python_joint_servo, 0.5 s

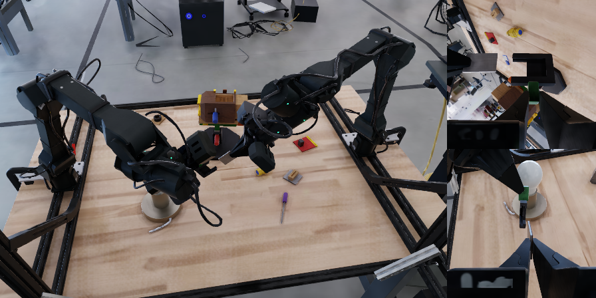R joints 26 99 83 -30 21 27, -143 -10 215, 7 75 -66, 99 -15 -7, 2. L joints -40 110 96 -70 -53 43, -143 86 202, 56 -56 -61, 7 76 -64, 9. Camera -659 95 726, 72 -11 -69, -15 -99 0
right.servo_j([0.447, 1.732, 1.450, -0.518, 0.368, 0.465])
right.gripper.move(0.002)
left.servo_j([-0.706, 1.922, 1.676, -1.223, -0.923, 0.753])
left.gripper.move(0.009)

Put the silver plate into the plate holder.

right.servo_j([0.449, 1.767, 1.483, -0.504, 0.382, 0.485])
right.gripper.move(0.000)
left.gripper.move(0.000)
